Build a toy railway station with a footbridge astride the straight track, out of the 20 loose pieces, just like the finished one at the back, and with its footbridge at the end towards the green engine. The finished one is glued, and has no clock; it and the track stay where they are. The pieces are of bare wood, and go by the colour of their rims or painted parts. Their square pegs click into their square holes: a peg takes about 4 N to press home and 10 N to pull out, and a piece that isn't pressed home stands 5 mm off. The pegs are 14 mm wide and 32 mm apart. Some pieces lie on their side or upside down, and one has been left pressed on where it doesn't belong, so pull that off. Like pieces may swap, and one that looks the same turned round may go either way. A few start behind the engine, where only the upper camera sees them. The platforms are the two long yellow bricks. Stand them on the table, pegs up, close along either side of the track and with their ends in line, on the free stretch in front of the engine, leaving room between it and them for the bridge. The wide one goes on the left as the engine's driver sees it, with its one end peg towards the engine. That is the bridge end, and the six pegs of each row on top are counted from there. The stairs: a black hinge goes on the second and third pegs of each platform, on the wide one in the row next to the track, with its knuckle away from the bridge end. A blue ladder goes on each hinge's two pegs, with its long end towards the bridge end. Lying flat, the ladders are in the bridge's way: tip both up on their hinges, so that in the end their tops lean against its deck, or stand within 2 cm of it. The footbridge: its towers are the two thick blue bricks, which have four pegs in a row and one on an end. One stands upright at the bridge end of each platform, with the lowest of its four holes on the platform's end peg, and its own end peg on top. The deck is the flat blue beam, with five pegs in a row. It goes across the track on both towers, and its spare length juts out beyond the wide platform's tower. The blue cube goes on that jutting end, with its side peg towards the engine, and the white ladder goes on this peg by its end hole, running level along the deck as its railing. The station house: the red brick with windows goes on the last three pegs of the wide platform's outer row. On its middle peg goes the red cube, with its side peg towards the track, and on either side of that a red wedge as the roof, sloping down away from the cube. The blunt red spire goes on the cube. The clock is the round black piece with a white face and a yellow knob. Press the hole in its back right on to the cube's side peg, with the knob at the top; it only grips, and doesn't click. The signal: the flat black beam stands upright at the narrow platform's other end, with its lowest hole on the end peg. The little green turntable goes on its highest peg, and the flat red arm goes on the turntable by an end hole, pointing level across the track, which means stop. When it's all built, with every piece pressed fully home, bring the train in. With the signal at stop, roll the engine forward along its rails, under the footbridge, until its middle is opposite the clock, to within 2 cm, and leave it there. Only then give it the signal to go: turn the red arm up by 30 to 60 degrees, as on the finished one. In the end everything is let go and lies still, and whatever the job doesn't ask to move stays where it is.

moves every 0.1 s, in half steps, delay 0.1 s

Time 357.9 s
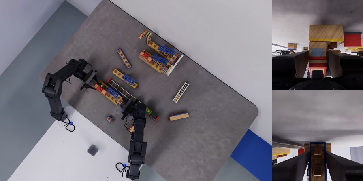C583 R471876276433550555436498424032 L435870302569552449558503581032

R485486503504494502490 L500508493502504503490
R488490501503498500490 L499508496
R492494499500498500490 L500504497501502502490
R496498498499500498490 L502500499
R498502497497502500490 L503496500502500499490
L502496499
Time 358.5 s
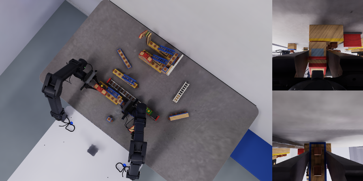C583 R471876276433550555436498423031 L435870302569552449558503581031

hold
hold
hold
hold
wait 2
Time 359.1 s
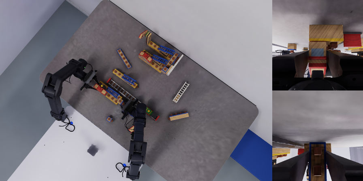C583 R471876276433550555436498423031 L435870302569552449558502581031

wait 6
R499500498500498500515
R500500500500498500515
R499500498500498500512
R507500500
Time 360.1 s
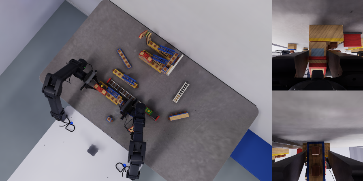C583 R470876276433550554436497423044 L435870302569552449558502581031

R509502499
R506500498
R502500499
R502498499
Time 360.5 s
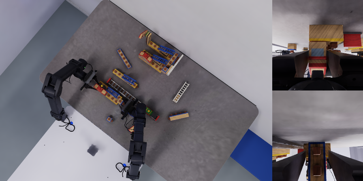C583 R471876276433550555436497423045 L435870302569552449558502581031

R503496500
R514480492
R523462484
R533448474
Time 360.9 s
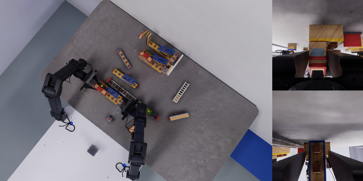C583 R472874275433550555436498423045 L435870302569552449558502581031

R537448466500502500500
R533458466
R533456466
R536454464
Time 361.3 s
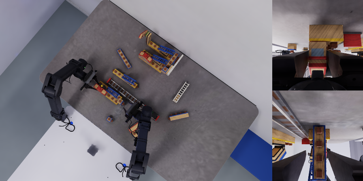C583 R479864271434550556435499424045 L435870302569552449558502581031

R534454465
R532454469 L502492499
R533452466 L502486499
R536464461499504496500 L513486491
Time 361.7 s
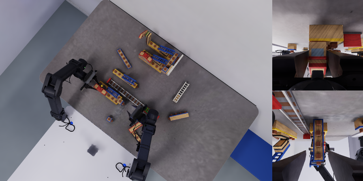C583 R486855265434550556435498424045 L435870302569552449558502581031

R535478460499510491500 L523488484
R542490452498518487500 L534486478
R552494445498526484500 L538486477496500495490
R543494457499522486500 L533486484495498494490
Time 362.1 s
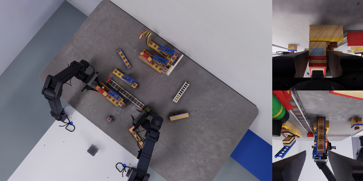C583 R494850257441553561429503430045 L438870299566555449560502580032

R544494458499522486500 L534486483495498494490
R549494452500526483500 L538486480495496494490
R544494458499522486500 L536486481497498492490
R544492458501522484500 L535484484495498494490
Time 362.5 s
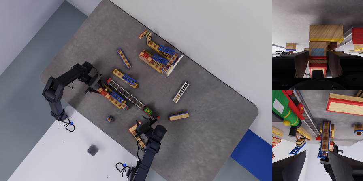C583 R502847249456557570420511441045 L442870295566555448561502580032

R548492450500528483500 L540484483495498494490
R538494460499522486500 L534484485495498494490
R500500500500500500500 L500500500500500500490
R500500500500500500500 L500500500
